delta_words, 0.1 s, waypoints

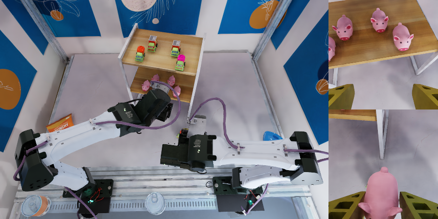R 99 651 276, 9 62 78, 99 2 -13, 32. L -21 618 391, 27 62 74, 93 4 -37, 57. Camera 850, -1 87 50, 100 1 0

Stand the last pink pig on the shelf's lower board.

R right 9 up 18 away 4 tipnear 3 ccw 1 tipright 1 close 5 L right 2 down 13 away 1 tipaway 3 cw 3 tipright 3 open 1
